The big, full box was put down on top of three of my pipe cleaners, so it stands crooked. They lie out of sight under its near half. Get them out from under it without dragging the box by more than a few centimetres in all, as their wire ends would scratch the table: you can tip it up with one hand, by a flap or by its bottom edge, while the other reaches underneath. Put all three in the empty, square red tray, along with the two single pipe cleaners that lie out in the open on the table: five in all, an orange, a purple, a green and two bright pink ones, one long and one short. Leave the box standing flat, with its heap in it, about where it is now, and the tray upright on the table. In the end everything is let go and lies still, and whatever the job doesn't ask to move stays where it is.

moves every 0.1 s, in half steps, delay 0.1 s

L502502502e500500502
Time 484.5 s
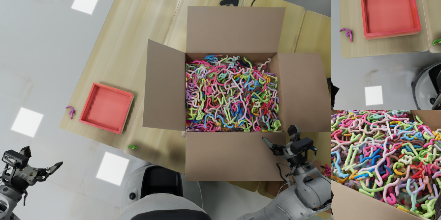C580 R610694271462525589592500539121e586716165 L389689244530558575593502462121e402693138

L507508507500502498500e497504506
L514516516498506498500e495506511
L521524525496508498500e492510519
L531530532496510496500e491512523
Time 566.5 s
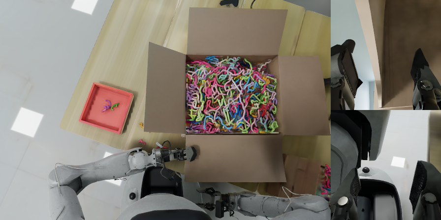C580 R538754189401508507507499600061e626674194 L535731244599503513496600507061e402697214

L476500497
L470500495
L470498495
L472498495
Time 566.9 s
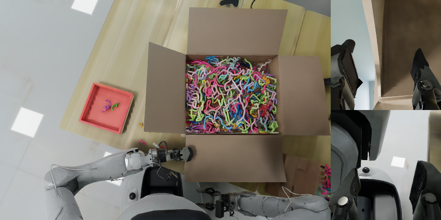C580 R538754189401508507507499600061e626674194 L531731243599503513496600507061e399696213

L472498495
L472498495
L474498495
L449470492
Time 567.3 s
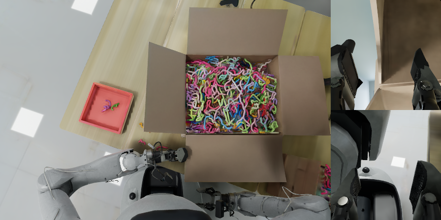C580 R538754189401508507507499600061e626674194 L525731243599503513496600507061e394692210

L421442489
L446456498
L484484502
hold
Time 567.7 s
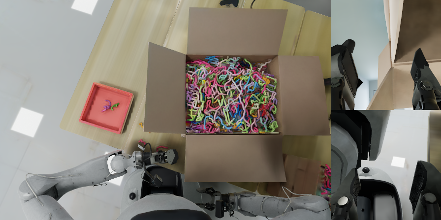C580 R538754189401508507507499600061e626674194 L514724241599503513496600506061e385685207

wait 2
L502498502e500498502
L501502506496498502500e502498504
L503508508490496503500e503496508
L503512512486496502500e504496515
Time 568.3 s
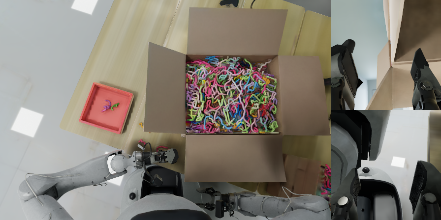C580 R538754189401508507507499600061e626674194 L514724242599504514495600504061e385685208

L504516517481494504500e506494519
L502526520477492507500e507490523
L502530520473492509500e507488527
L500538522471492511500e509486529
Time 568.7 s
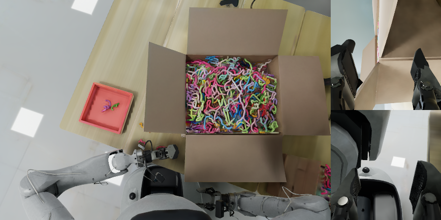C580 R538754189401508507507499600061e626674194 L515728246598510518492599488061e386683211

L498542522468490513500e511484531
L492550521466490516500e510480533
L488554519466490518500e512476536
L482560518464488520500e512474536
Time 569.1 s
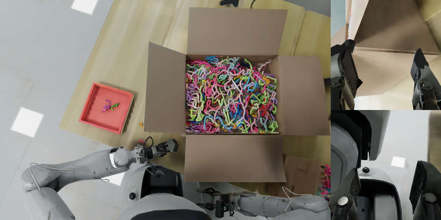C580 R538754189401508507507499600061e626674194 L513737250595524521485591462061e388680217

L474562513463488522500e512472536
L466564512463488524500e512468536
L460564512463486526500e514464536
L452562511463484526500e514462534
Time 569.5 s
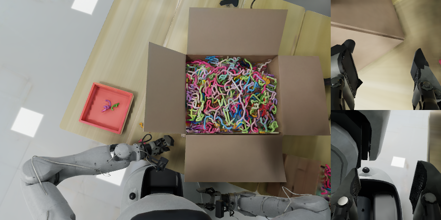C580 R538754189401508507507499600061e626674194 L507751253587545520477573436061e391674224

L447558508465486526500e513460532
L439554507465486528500e513460530
L435548507467484528500e513458528
L433540508469482527500e513458526
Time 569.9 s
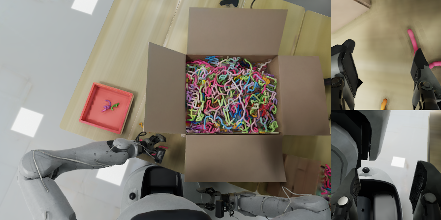C580 R538754189401508507507499600061e626674194 L496762253574566514475547416061e393666231

L433534506471482525500e513458524
L433526508473482523500e512460519
L435520507475482521500e510462517
L439514509480484520500e510462515
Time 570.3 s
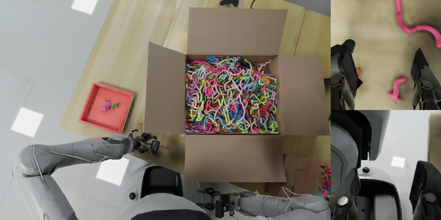C580 R538754189401508507507499600061e626674194 L482769254560580508482523404061e395658235

L443510508482486518500e511466513
L451504508484486516500e509470509
L459502507486486513500e507474507
L467500506489490509500e506478505
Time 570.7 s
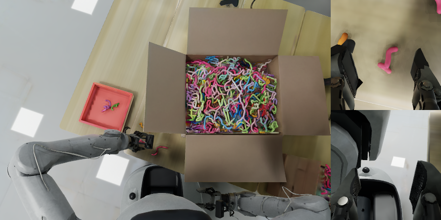C580 R538754189401508507507499600061e626674194 L472770255550587502492508401061e397652237

L473500505493494507500e504484504
L485500504497496506500e504490502
L494500501e502496502
hold
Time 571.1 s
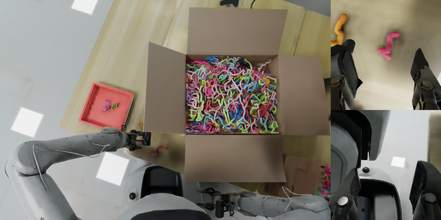C580 R538754189401508507507499600061e626674194 L467770256546589501496503400061e398649238

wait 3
L506510497
L515518494
L521522494
L516516498
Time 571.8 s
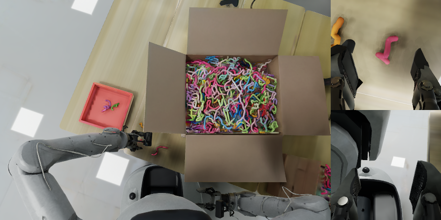C580 R538754189401508507507499600061e626674194 L469773255546589501496503400061e399650239

L514516498500500498493
L517520496500500500493
L521522494500500500495
L517516496
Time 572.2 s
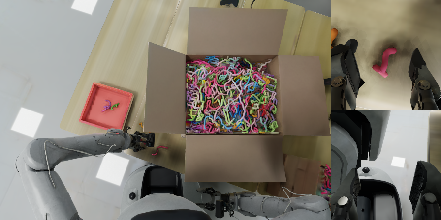C580 R538754189401508507507499600061e626674194 L472776254546589500496503400055e402653240

L506508499500500500460
L502502500500500500460
L502502500500500500460
L500502500500500500478
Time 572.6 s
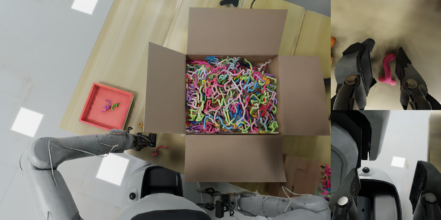C580 R538754189401508507507499600061e626674194 L474778254546589500496503400015e403655241

L500502500500500500493
hold
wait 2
L500468500
L500438500
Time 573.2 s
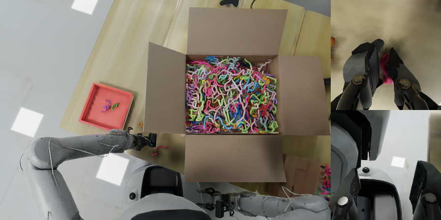C580 R538754189401508507507499600061e626674194 L474777254546589500496503400005e403654241

L502422504
L502420504
L502450504
L501482506
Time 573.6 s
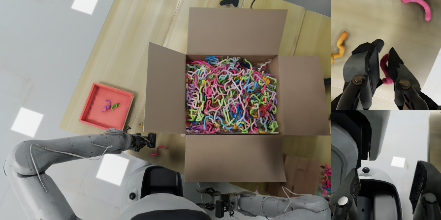C580 R538754189401508507507499600061e626674194 L474763254546589500496502400005e399646239

hold
hold
L501496512500492498496e493504495
L497492544502474496496e476516483
L482486585507452493496e455530467
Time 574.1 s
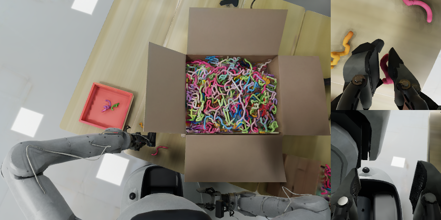C580 R538754189401508507507499600061e626674194 L474762256546589503500503400005e396645237

L455480614507432493496e441538449
L411478625503418494496e435540434
L370478618498412496496e434534424
L338482596496412500496e441526421
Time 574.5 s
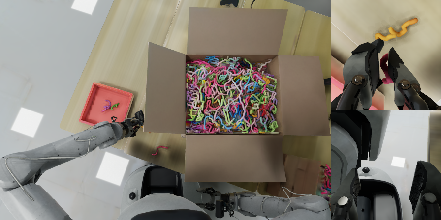C580 R538754189401508507507499600061e626674194 L461758279541587528549505413005e385652227

L334484566494422501496e450518426
L357488536492438501496e465508440
L407492518496462502496e478504463
L463494506500486502496e492502485
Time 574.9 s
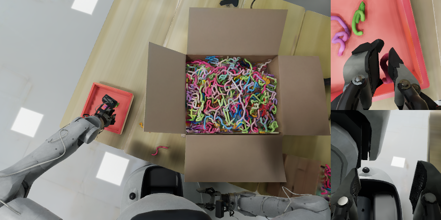C580 R538754189401508507507499600061e626674194 L430755291522589541585503448005e376655214

L494498501
hold
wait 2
L500512500
L500524500
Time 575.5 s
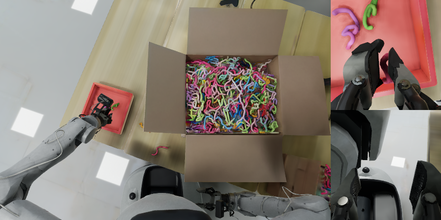C580 R538754189401508507507499600061e626674194 L428755291520589542587503451005e376656212

L498530498
L498532498
L498526498
L500526498
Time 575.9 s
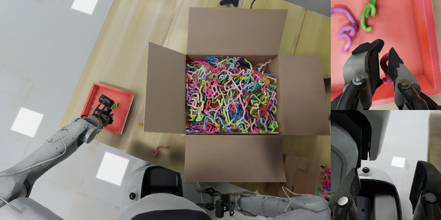C580 R538754189401508507507499600061e626674194 L428760291520589542587503451005e377658214

L500528498
L500532498
L498532498
L500524498
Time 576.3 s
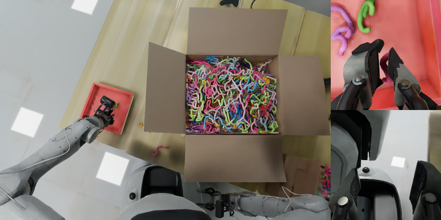C580 R538754189401508507507499600061e626674194 L428766292520589542587503451005e378660215

L500524498
L500528498
L498532496
L500532496
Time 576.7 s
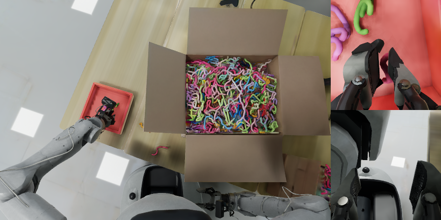C580 R538754189401508507507499600061e626674194 L428771292520588542587503451005e380662217

L500526498
L500514498498500500527
L498504498498500500526
L500500500500500500519
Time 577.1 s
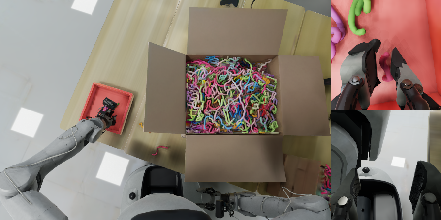C580 R538754189401508507507499600061e626674194 L428775291520589541587503451019e381665218

hold
hold
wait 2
L512456497
L523412497
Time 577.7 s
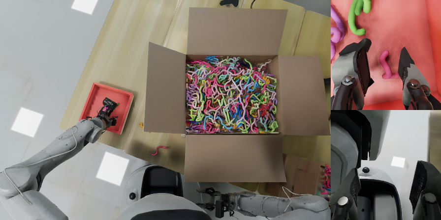C580 R538754189401508507507499600061e626674194 L428774291520589541587503451030e381664218

L548394501502502498517
L564402499502502498517
L577408495500502496526
L575410494502500498518
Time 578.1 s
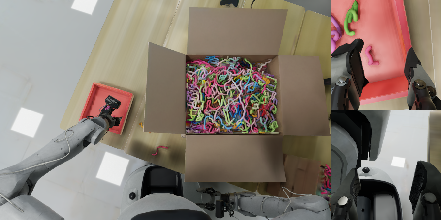C580 R538754189401508507507499600061e626674194 L438755289520589541587503451049e378657216

L544444499502500498510
L520480500
hold
hold
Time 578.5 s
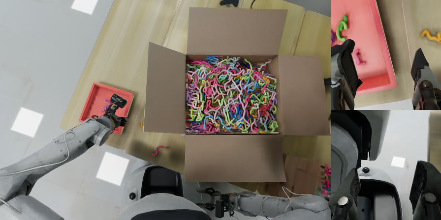C580 R538754189401508507507499600061e626674194 L445746289521589541587502451062e379655217

L513510491498508502500e505504507
L552534468495526506500e518520522
L600562433491548507500e536540540
L637580397487566507500e553558550
L649584374489576509500e565570550
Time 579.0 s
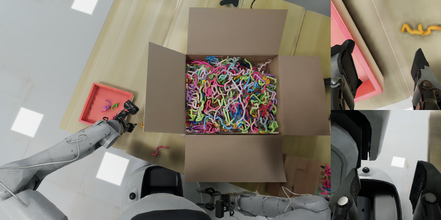C580 R538754189401508507507499600061e626674194 L459754280526591532572504431062e383660222

L647578362491576507500e572576542
L632562366492568503500e569572530
L601544391496554502500e558560519
L564524433498532500500e537538508
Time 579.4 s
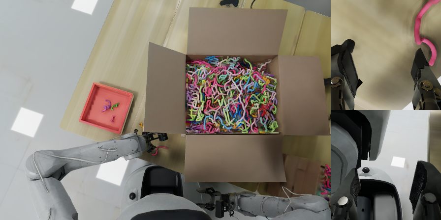C580 R538754189401508507507499600061e626674194 L486768254533594511528502404062e396673230

L525510471498512500500e516516502
L504502496
hold
hold
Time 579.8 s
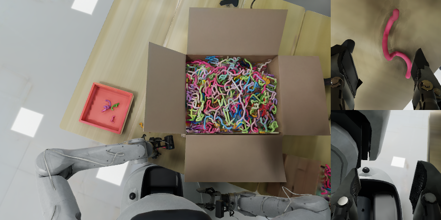C580 R538754189401508507507499600061e626674194 L492771248534594507519501402062e400678231

hold
L502502500500500500493
L504504500500500500493
L506506499
L506506499
L506506499
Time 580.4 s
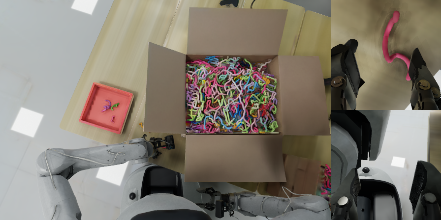C580 R538754189401508507507499600061e626674194 L492771248534594507518501402056e401678231

L506506501
L506508499
L506508499
L504508498
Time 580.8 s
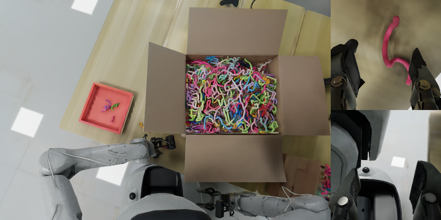C580 R538754189401508507507499600061e626674194 L494772248534594507518501402056e402679231

L504508498
L506508499
L506506499
L504506498500500500493
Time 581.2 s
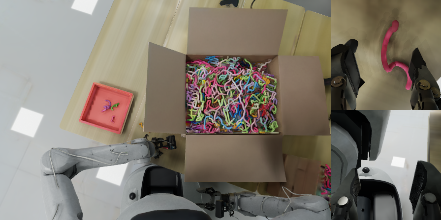C580 R538754189401508507507499600061e626674194 L495774248534594507518501402056e403680232

L504508498500500500493
L506508499500500500495
L506506499
L504506498
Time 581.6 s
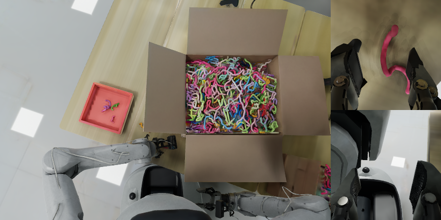C580 R538754189401508507507499600061e626674194 L496775248534594507518501402049e404681232

L504508498
L506508499
L506508497
L504508498
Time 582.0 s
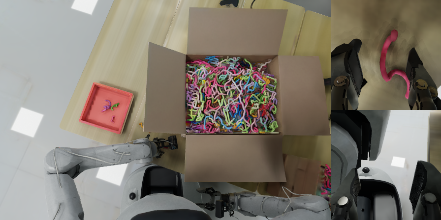C580 R538754189401508507507499600061e626674194 L497776248534594507518501402049e406681232

L504508498
L506506499
L506506497
L502508498
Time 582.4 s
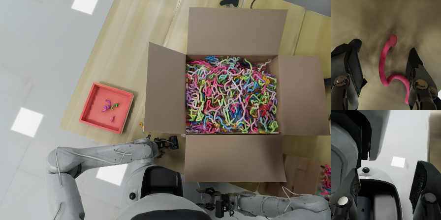C580 R538754189401508507507499600061e626674194 L498777248534594507518501402049e407682232

L498508498
L498508498
L498508498
L500500500
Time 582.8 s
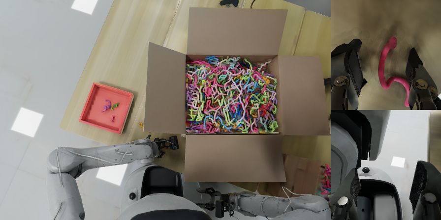C580 R538754189401508507507499600061e626674194 L498778248534594507518501402049e407683232

L500500500
hold
hold
L500500500500500500488
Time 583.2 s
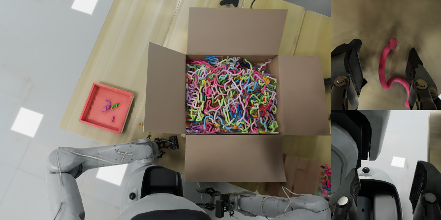C580 R538754189401508507507499600061e626674194 L498778248534594507518501402049e407683232

L500498500500500500488
L500500498500500500460
L500500498500500500462
L500500500500500500476
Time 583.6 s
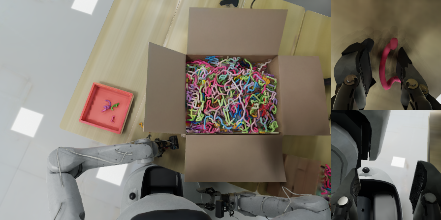C580 R538754189401508507507499600061e626674194 L498778248534594507518501402015e407683232

hold
hold
hold
L490462497
L479424494
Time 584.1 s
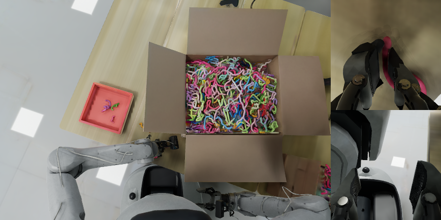C580 R538754189401508507507499600061e626674194 L497777247534594507518501402005e406682232

L462414496
L449422492
L437430487
L435432485
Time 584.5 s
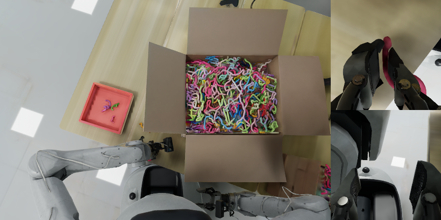C580 R538754189401508507507499600061e626674194 L489761245534594507518501402005e395673229

L433434484
L433432484
L460458493
L488486503
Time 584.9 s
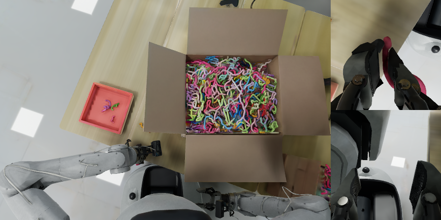C580 R538754189401508507507499600061e626674194 L476749241534594507518501402005e383664221

hold
hold
L497502508e498498498
L489510527e500496500
L476522554504500500497e500494502
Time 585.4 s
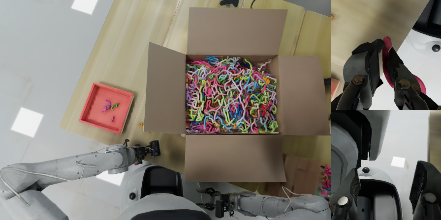C580 R538754189401508507507499600061e626674194 L475748242534594507518501402005e382663220

L461532576e502492504
L445536590504498502497e503490506
L430536605504496502497e503486508
L415534609e505486511
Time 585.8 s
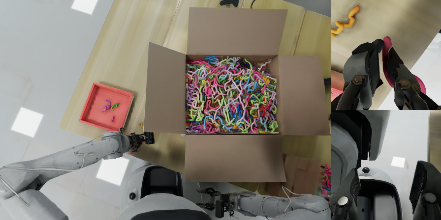C580 R538754189401508507507499600061e626674194 L467755257534593509518503402005e382661221

L403528612504496504497e505486511
L393518609502494504497e505484511
L388506598500494502497e505484511
L385496590500492502497e503484508
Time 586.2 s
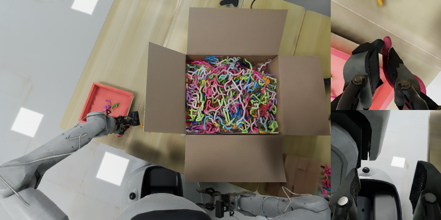C580 R538754189401508507507499600061e626674194 L448759278534594509519503402005e383658223

L391490576500490502497e503486508
L402484563500490500497e503486508
L418482549498492500497e503490506
L438484535500494500497e504492504
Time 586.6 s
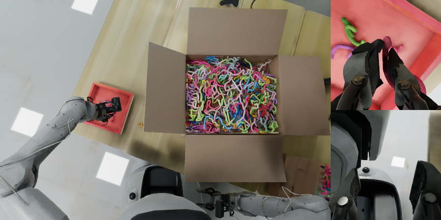C580 R538754189401508507507499600061e626674194 L427757292534594510525501403005e383655224

L463488522e502494502
L483496506e500498502
L494500501
hold
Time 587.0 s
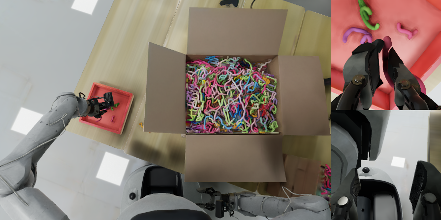C580 R538754189401508507507499600061e626674194 L421755296534593511527502404005e384654225

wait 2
L498512500
L500524500
L500532498
L500534498
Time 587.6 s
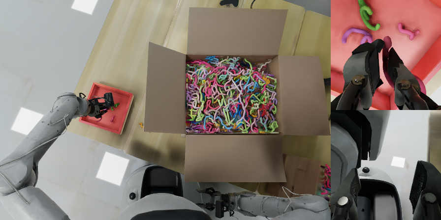C580 R538754189401508507507499600061e626674194 L421757296534593511526502404005e385655225

L500532498
L502524498
L500524498e513502514
L500528500e516504516
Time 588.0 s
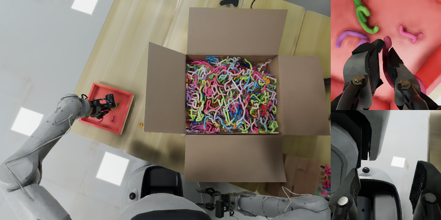C580 R538754189401508507507499600061e626674194 L421763296534593511527502404005e386658227

L498530500
L498530500
L498534498
L500526498
